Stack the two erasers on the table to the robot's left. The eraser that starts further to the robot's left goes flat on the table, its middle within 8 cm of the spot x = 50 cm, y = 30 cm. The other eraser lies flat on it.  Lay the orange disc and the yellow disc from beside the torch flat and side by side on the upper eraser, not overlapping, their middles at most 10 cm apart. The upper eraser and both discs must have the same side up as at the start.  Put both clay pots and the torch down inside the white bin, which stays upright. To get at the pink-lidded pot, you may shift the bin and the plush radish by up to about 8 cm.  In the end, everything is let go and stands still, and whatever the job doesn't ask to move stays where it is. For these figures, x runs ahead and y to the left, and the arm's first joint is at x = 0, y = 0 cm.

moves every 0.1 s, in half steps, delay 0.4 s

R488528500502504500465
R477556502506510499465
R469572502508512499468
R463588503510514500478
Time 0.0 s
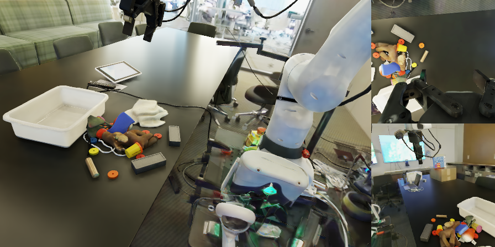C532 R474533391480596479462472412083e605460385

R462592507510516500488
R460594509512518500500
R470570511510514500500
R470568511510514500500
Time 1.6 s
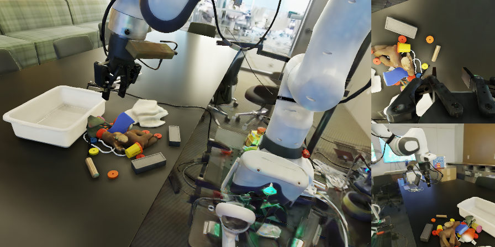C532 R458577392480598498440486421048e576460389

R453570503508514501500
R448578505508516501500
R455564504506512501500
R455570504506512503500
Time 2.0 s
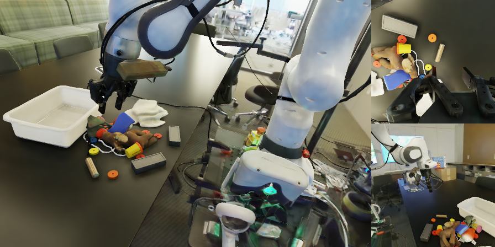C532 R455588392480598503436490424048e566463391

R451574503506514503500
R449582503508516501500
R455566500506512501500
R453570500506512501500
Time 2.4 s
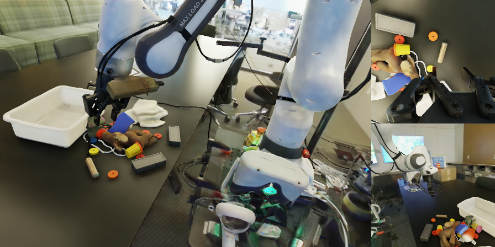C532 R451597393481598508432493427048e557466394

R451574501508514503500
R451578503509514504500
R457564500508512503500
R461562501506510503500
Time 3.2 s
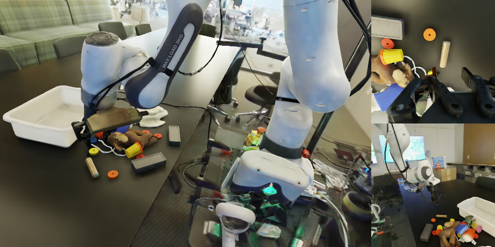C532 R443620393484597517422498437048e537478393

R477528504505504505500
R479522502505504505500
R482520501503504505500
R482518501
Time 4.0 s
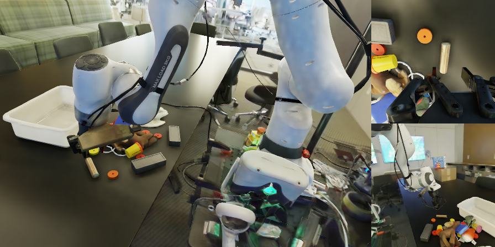C532 R440629393485597521419500441048e530485390

R487500502
R487498502
R489498502
R492498501
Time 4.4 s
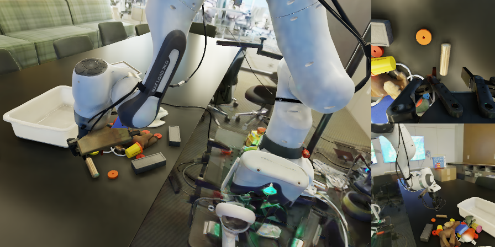C532 R440631393485597521419501441048e529486390

R494500501
hold
hold
hold
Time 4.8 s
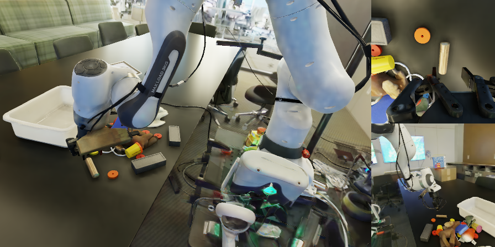C532 R438631394484596522419500441048e528487390

hold
hold
R498516510
R496532522
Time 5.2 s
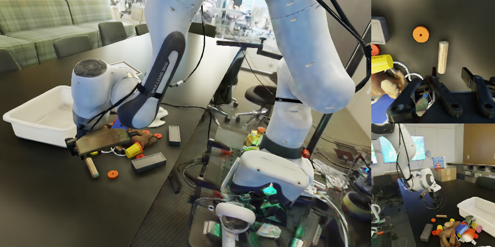C532 R438631394483596522419500441048e528488389

R491552527
R489564524
R489554516
R488548510
R486540508
R489532506
R491520504
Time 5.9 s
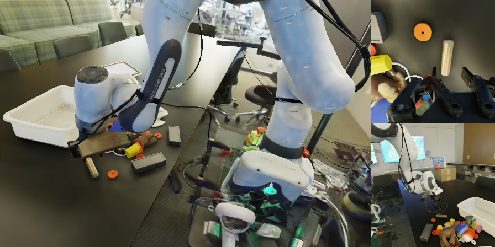C532 R437639398484596522419500441048e525491390

R493510503
R496502501
hold
hold
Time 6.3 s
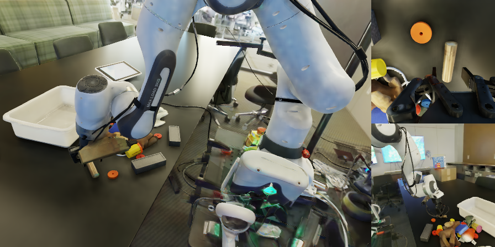C532 R436644399484596522419500441048e521496390

hold
R500508502
R499514504
R499518504
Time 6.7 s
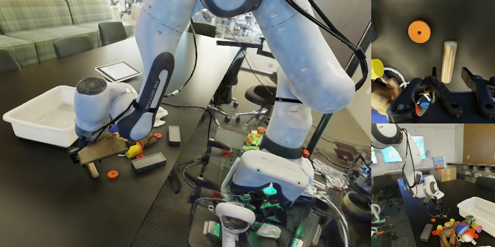C532 R436644399483596522419499441048e521497390

R497518504
R495520503
R495520503
R495516503
R496512501500500500460
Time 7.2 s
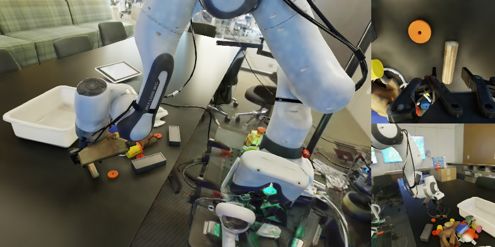C532 R436646399484596522419500441048e520498390

R496506499500500500460
R496504499500500500460
R498502500500500500466
R500502500500500500475
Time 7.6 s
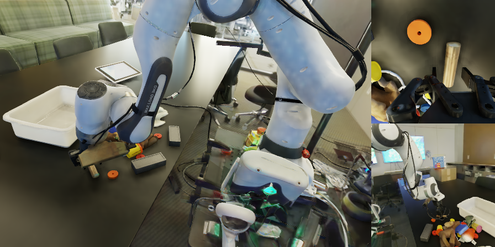C532 R435648400484596522419500441045e519499390

R500502500500500500479
R500502500500500500479
R500502500500500500479
hold
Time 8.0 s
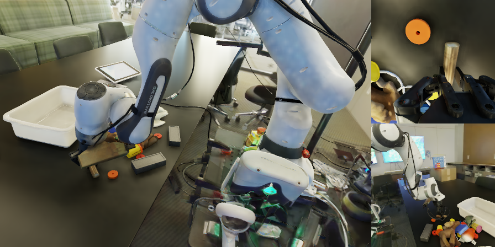C532 R435648400484596522419500441022e519500390

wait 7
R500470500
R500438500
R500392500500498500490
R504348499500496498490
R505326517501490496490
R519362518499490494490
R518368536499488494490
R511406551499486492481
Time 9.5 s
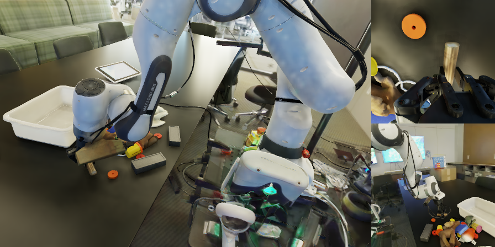C532 R431641400481596522419497441022e522496391

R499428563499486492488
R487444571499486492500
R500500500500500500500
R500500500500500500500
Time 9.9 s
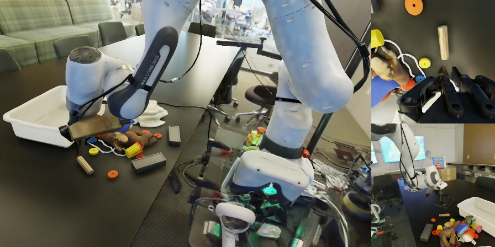C532 R427623404478595522422497438005e528487394

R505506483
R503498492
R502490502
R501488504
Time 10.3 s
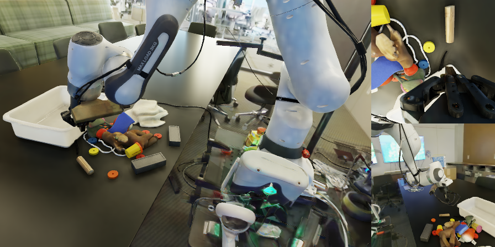C532 R426620410478595522423497436000e530486397

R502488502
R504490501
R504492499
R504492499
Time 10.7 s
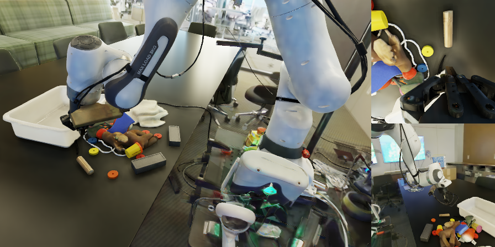C532 R426620410478595522423497436000e529486396

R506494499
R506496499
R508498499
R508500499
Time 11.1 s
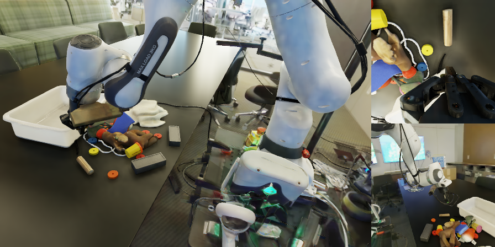C532 R425620410477595522423497436000e529486396

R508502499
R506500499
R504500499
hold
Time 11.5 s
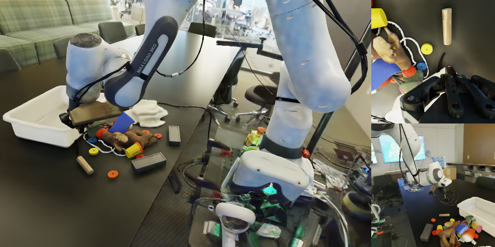C532 R425619410477595522423496436000e530486396

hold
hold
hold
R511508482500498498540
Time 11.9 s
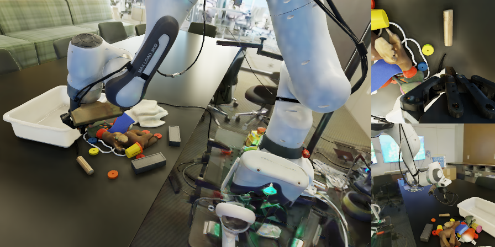C532 R426619410478595522423497436000e530485396

R521516463499494496540
R530524449499490496540
R533528441501490496535
R528538446500488498526
R521546453500488498517
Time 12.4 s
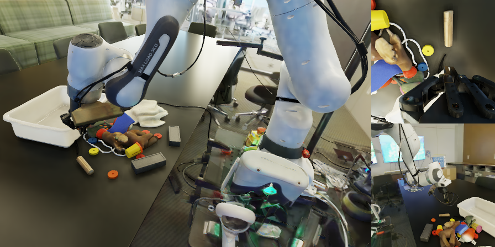C532 R428620407479595521424498435018e530485395

R507558473500490500508
R494572489500490500500
R481582505500492502500
R472588511502494502500
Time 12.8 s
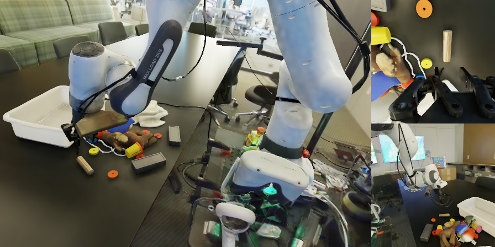C532 R433625400481596520428500431049e529486394

R465570514501496504500
R461564513501496504500
R459556511503496507500
R462552509503496507500
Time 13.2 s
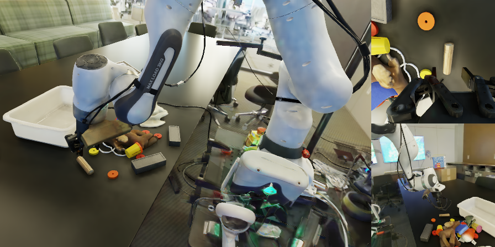C532 R435633398482597518430501428049e527489393

R466544508503496507500
R469534504503498505500
R471526503
R473518503
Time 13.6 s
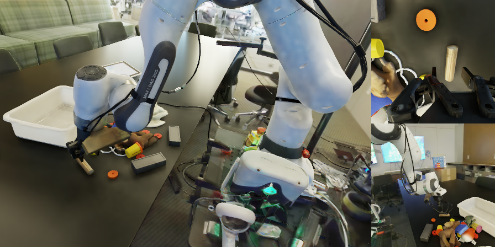C532 R433639400482597518431501428049e523494394

R475516502
R477516502
R479518502
R479524504
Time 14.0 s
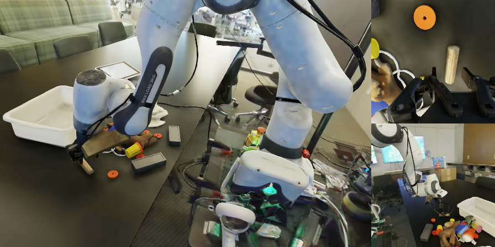C532 R432642400482597518431500428049e521496394

R483526503
R487526504
R491520502
R491516502
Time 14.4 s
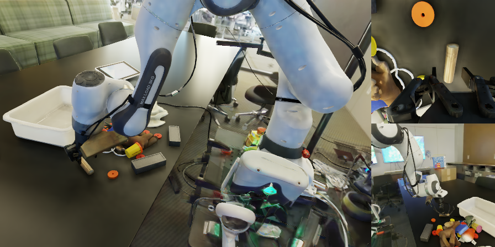C532 R431643400481596519432501427049e520498393

R491516502
R493512503
R494508501500502502460
R496504501500502502460
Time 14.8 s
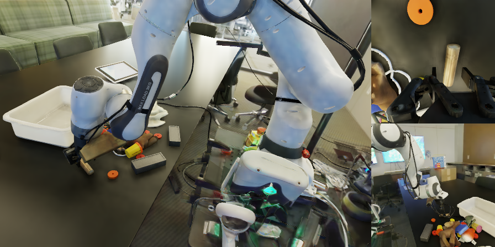C532 R430647401481596519432501427049e519501393

R496502499500502502460
R498500500500502502466
R498500500500502502475
R500500500500504502479
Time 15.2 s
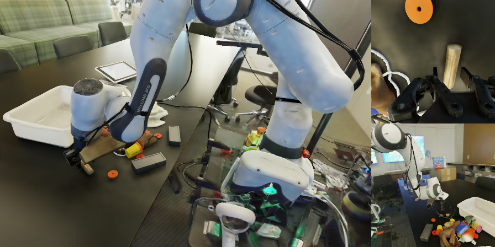C532 R429648401481596519432501426030e518502393

R500500500500502502479
R500500500500502502479
hold
hold
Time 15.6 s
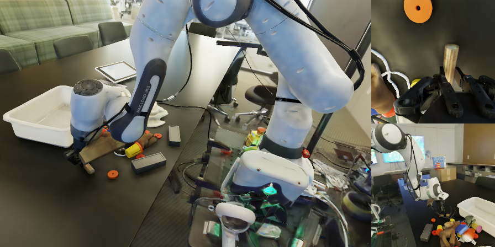C532 R429648401480596519432501427022e518503393

hold
hold
hold
hold
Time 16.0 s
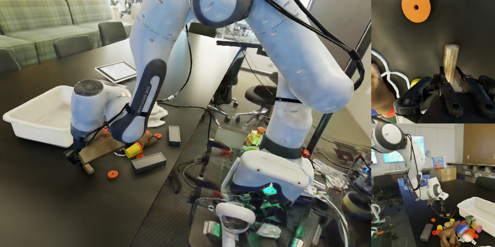C532 R428648401480596519431500427022e518502392

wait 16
R502468498
R502438500
R502392500
R502352500
R497330514500496498490
R495324530498494498490
R486360554499492496490
R481400572499492496490
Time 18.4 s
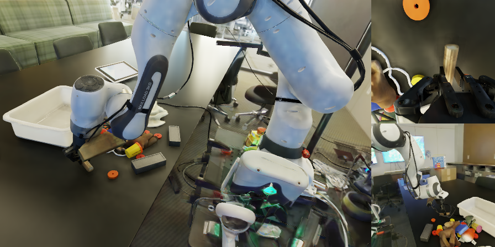C532 R427641401478596519431499428022e521497393

R473434578499494496490
R478464555499494496490
R466476555499494496490
R453482558498494498490
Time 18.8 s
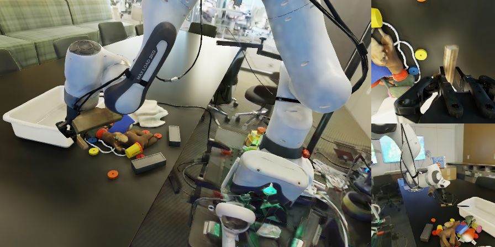C532 R424619407476595520432498427022e528487396

R440484570496494497490
R446490559496494497490
R441494564496494497490
R439496568496494497490
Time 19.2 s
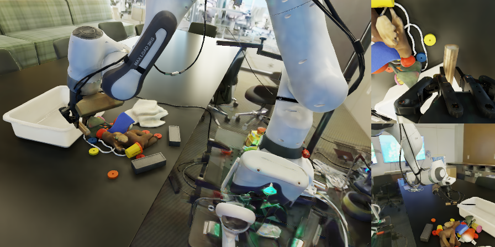C532 R422615417476595520433499426022e530486401

R431496575496494497490
R440496558496494499490
R440496562496494499490
R437498566496494499490
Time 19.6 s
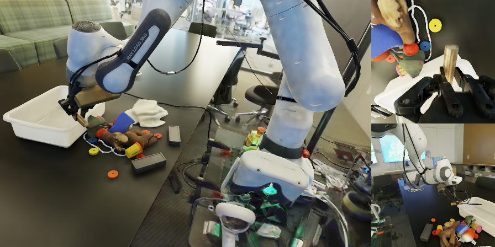C532 R417615427475595520434499425022e528489405

R431496577496494499490
R440494562496494499490
R439498566496494499490
R439500568494494499490
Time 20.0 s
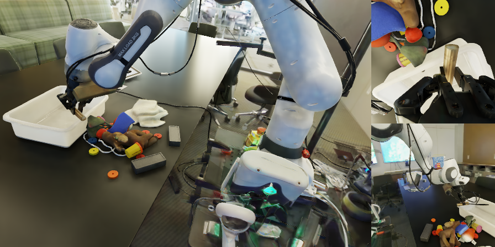C532 R411615437475595520435499424022e526494409

R433502577494492499490
R442500562494494499490
R441514564494494501490
R439526564494494501490
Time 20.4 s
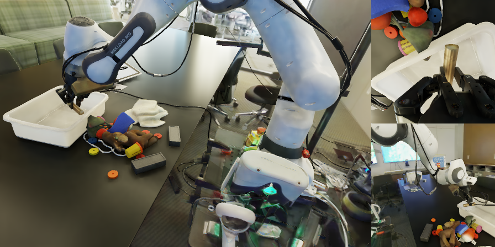C532 R405615447474594520436499423022e523500413

R436536570494494501490
R445530555494494501490
R453546544494496501490
R462562532494496501490
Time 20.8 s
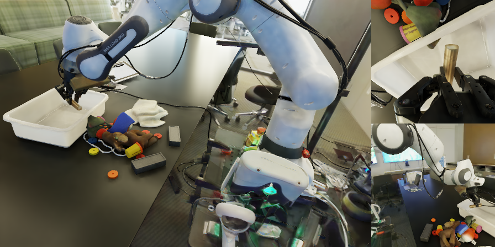C532 R399618457474594520438499422022e520510418

R467574526494496501490
R472556521494496501490
R474552518495496503490
R477544514495498503490
